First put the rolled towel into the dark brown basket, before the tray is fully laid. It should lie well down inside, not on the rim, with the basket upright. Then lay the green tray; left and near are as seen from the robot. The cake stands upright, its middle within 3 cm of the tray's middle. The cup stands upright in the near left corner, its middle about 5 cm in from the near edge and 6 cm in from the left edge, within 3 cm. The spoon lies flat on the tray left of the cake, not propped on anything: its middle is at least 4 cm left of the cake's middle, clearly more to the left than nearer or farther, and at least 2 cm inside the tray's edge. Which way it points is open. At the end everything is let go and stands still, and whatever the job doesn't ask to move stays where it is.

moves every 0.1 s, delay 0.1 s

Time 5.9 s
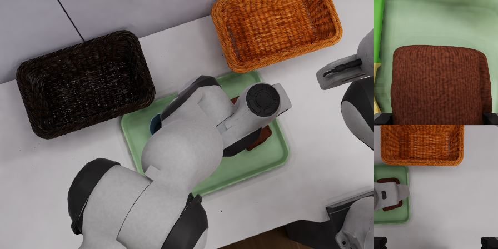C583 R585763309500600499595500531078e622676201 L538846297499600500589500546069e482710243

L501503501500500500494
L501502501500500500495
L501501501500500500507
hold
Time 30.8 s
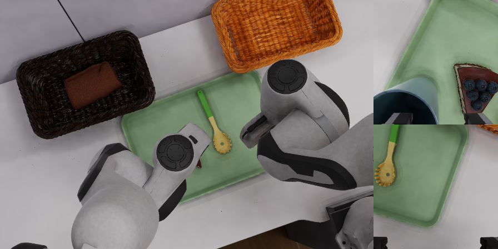C583 R553811291511598486579500562077e598671244 L492825266498600497566504575048e464680214

R460511490499508499500 L405473463500500501523
R440517486499511499500 L404478461
R422523483497514500500 L406481462
R412529482496516500500 L410482463
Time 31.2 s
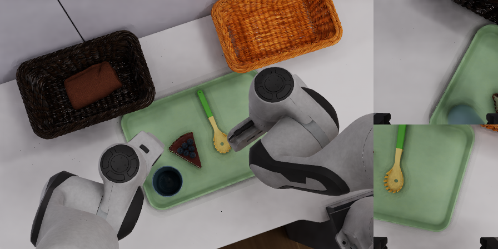C583 R545811288511599487584498555077e595672246 L465819260496600496566505575077e457674200

R408532482495517500500 L412482464
R408534483495518500500 L413482465
R414533486495517499500 L414482465
R420531488495515499500 L415483465
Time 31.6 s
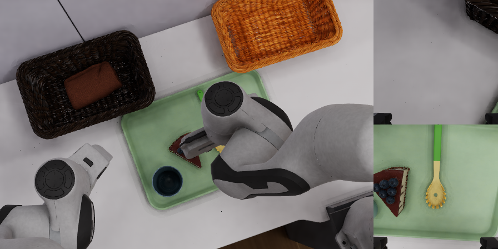C583 R518818280507598484593499538077e582679256 L434816252497600497565504576076e451672191

R436526493496512499500 L422484467
R449521497497510499500 L429485469
R468514502498506499500 L445487476
R481508505499503499500 L457488482
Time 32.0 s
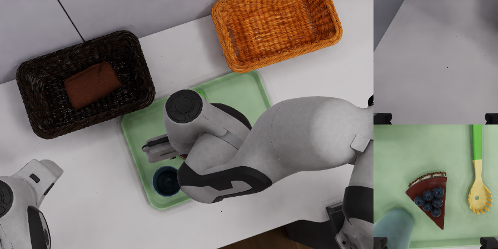C583 R503824276505598480596500528077e572685261 L413813245496600498564504577076e447672186

R490504506 L476490488
R493502506 L489493492
R494502505 L498495493498503499500
R494502504 L501495493498503499500
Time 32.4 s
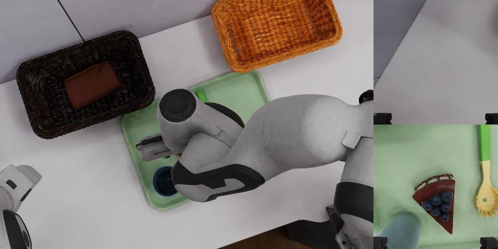C583 R501825277505598480597500526077e570687262 L405812243496600498564504577076e446672185

R495502503 L501496493
R497503502 L501495494
R498503501 L501495495
L500495496
